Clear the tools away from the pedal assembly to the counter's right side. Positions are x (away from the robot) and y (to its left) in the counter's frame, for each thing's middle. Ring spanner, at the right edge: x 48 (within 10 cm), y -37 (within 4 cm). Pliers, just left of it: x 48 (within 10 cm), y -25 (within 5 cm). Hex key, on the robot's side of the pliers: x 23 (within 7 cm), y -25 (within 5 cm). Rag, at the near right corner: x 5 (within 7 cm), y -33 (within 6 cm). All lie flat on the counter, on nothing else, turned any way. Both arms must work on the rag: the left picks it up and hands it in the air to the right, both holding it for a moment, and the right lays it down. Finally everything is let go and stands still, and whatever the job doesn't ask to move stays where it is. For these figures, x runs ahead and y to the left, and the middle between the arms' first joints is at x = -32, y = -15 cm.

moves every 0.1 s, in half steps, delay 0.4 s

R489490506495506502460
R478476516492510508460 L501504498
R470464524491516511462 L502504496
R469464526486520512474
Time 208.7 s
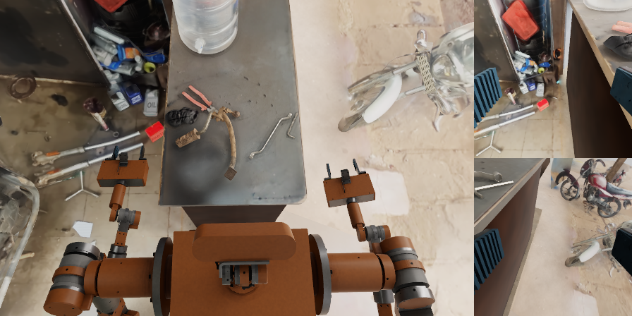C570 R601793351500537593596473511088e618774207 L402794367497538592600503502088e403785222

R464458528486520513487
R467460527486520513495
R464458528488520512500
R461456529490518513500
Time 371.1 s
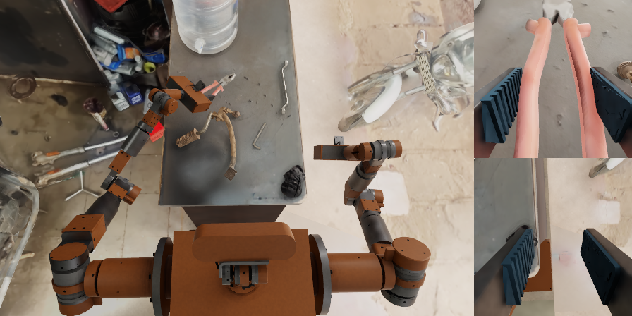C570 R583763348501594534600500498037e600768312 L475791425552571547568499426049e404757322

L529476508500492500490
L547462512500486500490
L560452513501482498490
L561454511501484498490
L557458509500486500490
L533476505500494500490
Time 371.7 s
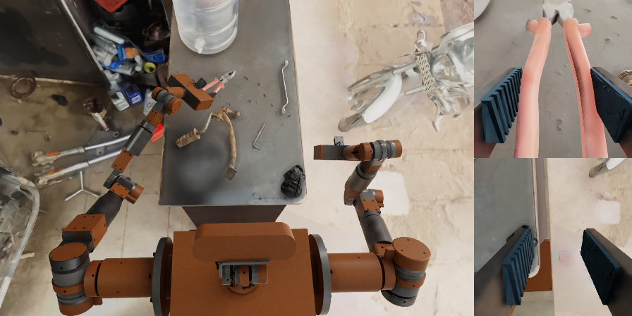C570 R583763348501594534600500498037e600768312 L478787427548572550572500431049e408756323

L511492500
hold
hold
hold
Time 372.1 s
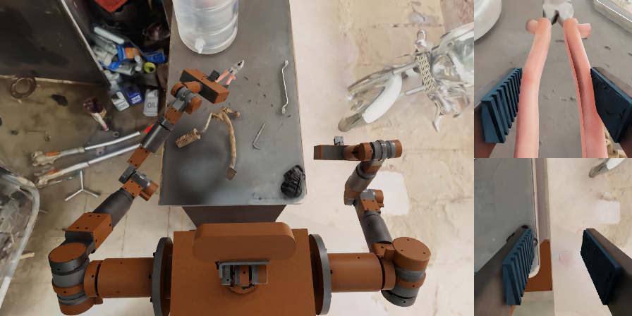C570 R583763348501594534600500498037e600768312 L490778429543572555579500439049e419754325

hold
hold
hold
L505506504e505500498
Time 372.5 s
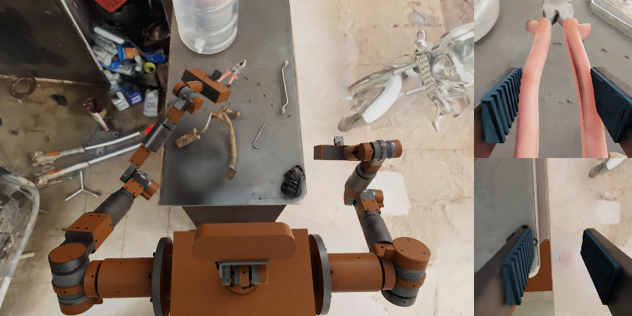C570 R583763348501594534600500498037e600768312 L490778429543572555579500439049e420753325

L522520514501496498490e522496501
L544540523499494497490e540490504
L562554527498494499490e556480507
L573562523e567476505
L579564514500498500490e571474502
L576564505e567472501
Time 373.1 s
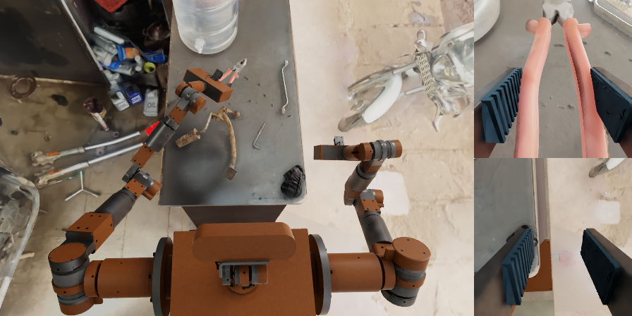C570 R583763348501594534600500498037e600768312 L491780431542571556580500441049e422753325

L567556496e559472499
L551540492499502502490e546478498
L532522492e529486499
L514506497e512496498
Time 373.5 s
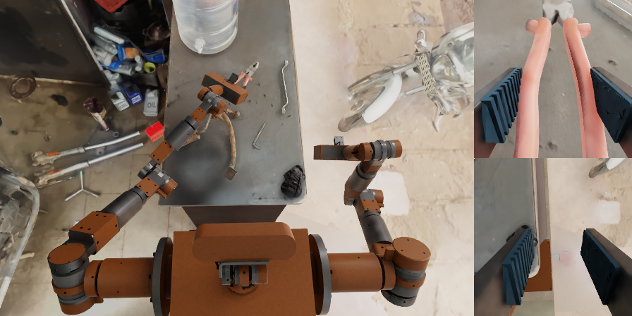C570 R583763348501594534600500498037e600768312 L508795436540571558583499444049e437748326

hold
hold
hold
hold
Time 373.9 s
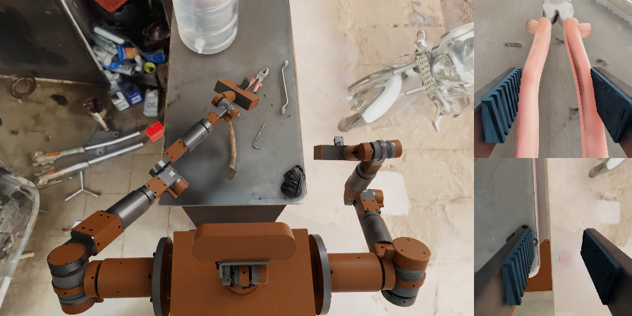C570 R583763348501594534600500498037e600768312 L517803435540572557582499443049e445743326

L500518500e504498500
L500552500e513490499
L499558497e517488501
L499528497e509494499
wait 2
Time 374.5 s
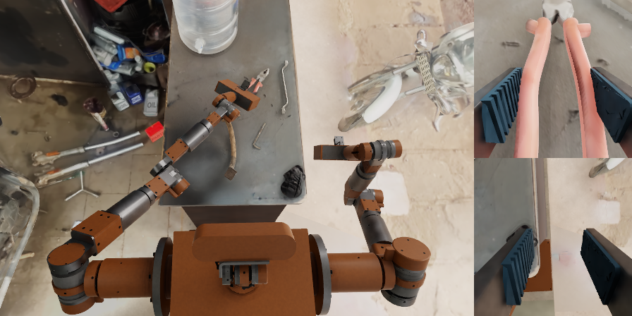C570 R583763348501594534600500498037e600768312 L517806436540571558582499443049e446743326

hold
hold
hold
hold
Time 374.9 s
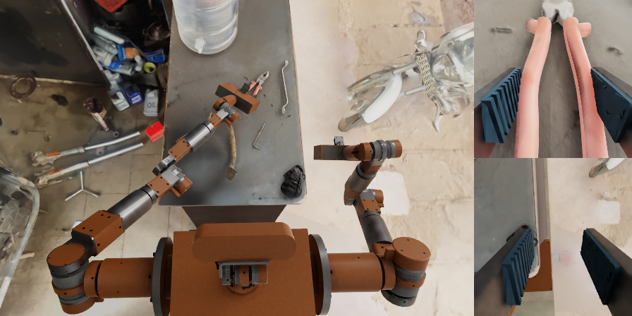C570 R583763348501594534600500498037e600768312 L518810436540571558582500443049e448741326

L498502499500500500531
L498502499500500500531
L498502499500500500525
L500502500500500500513
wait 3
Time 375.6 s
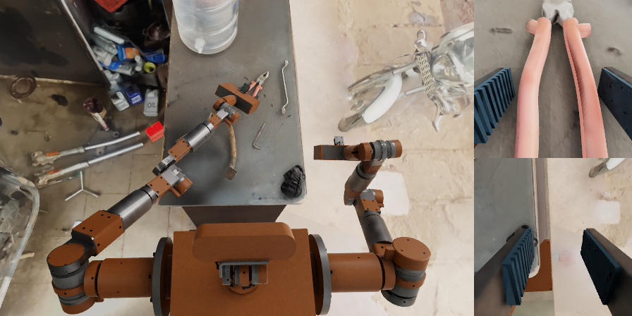C570 R583763348501594534600500498037e600768312 L518810436541571558582500443072e448741326

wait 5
L498470499
L499440497
L484420487
L471404477
L454418461
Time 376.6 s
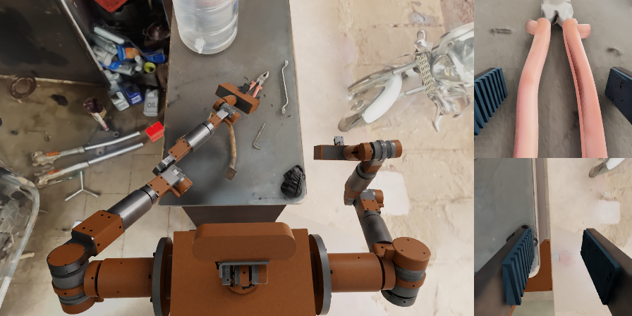C570 R583763348501594534600500498037e600768312 L518809436541571558582500443079e448742326

L445426450
L439432443
L438434443
L438434443e443524491
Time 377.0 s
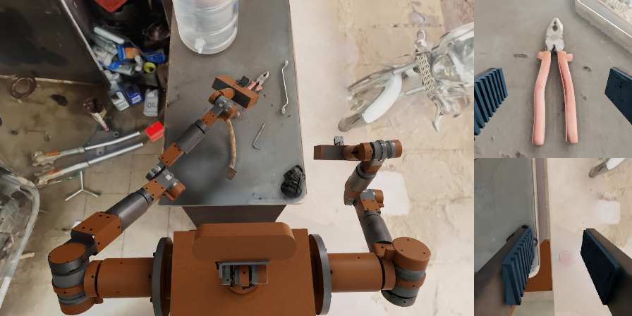C570 R583763348501594534600500498037e600768312 L514790431541570558582499442079e440749324

L437432444e446516494
L442438449
L447442451
L470468474
